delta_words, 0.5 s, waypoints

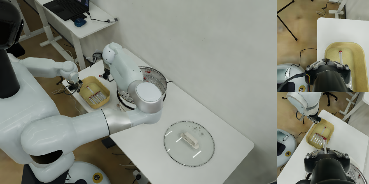R -190 904 877, -26 90 36, 40 -24 89, 10. L -403 1106 948, -6 96 29, 75 -15 64, 4. Camera 1153, 0 76 65, 100 0 0

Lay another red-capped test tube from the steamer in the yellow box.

R left 70 down 159 away 32 tipnear 5 cw 22 tipleft 14 close 10 L right 0 tipaway 0 close 4
